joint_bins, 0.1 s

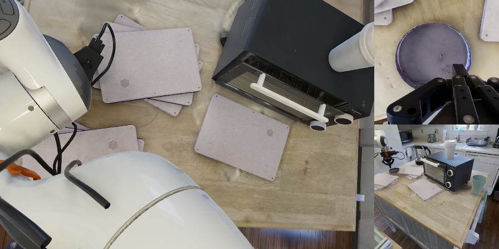R joints 15 40 17 -94 -12 133 -28, 594 349 59, -1 4 -100, -90 44 3, 2. Camera 454 202 735, 7 -26 -96, -3 -97 26

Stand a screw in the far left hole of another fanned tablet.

126 129 129 130 136 124 134 0
